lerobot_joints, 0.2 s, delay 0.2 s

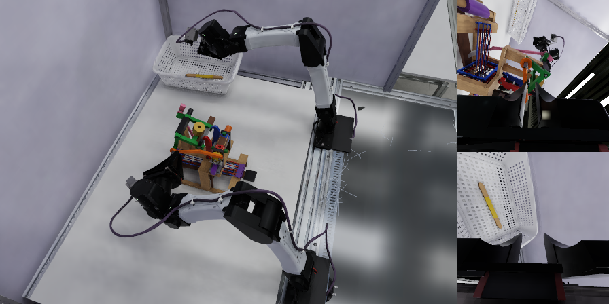R joints 0 111 95 -24 45 -32, 489 -440 215, 54 -70 -46, -12 -61 78, 45. L joints -4 117 77 16 68 -91, 450 105 207, 28 -95 -13, 41 0 91, 17. Camera 126 621 1074, 16 -55 -82, -96 -28 -1
{"right_j1.pos": -0.3, "right_j2.pos": 111.1, "right_j3.pos": 95.3, "right_j4.pos": -24.4, "right_j5.pos": 44.6, "right_j6.pos": -32.3, "right_grip.pos": 53, "left_j1.pos": -3.7, "left_j2.pos": 117.2, "left_j3.pos": 77.2, "left_j4.pos": 16.4, "left_j5.pos": 68.4, "left_j6.pos": -91.1, "left_grip.pos": 20}

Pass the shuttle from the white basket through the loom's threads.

{"right_j1.pos": -1.4, "right_j2.pos": 112.6, "right_j3.pos": 96.9, "right_j4.pos": -24.4, "right_j5.pos": 45.1, "right_j6.pos": -30.6, "right_grip.pos": 52, "left_j1.pos": -3.7, "left_j2.pos": 117.2, "left_j3.pos": 77.2, "left_j4.pos": 16.4, "left_j5.pos": 68.4, "left_j6.pos": -91.1, "left_grip.pos": 19}
